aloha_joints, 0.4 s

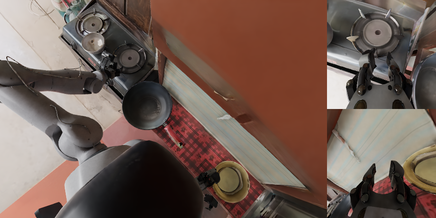R joints -130 -65 71 -124 -40 9 -47, 300 -237 189, 98 -14 15, -1 -76 -65, 39. L joints 46 19 1 -114 -19 13 22, 308 580 132, 74 27 -62, 36 -93 3, 28. Camera 191 33 1000, 16 18 -97, 74 -67 0
[0.807, 0.332, 0.025, -1.994, -0.328, 0.233, 0.381, 0.23, -2.266, -1.130, 1.243, -2.165, -0.705, 0.151, -0.817, 0.32]

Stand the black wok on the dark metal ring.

[0.824, 0.375, 0.098, -2.144, -0.329, 0.245, 0.502, 0.27, -2.040, -0.946, 1.197, -2.081, -0.869, -0.030, -0.710, 0.41]
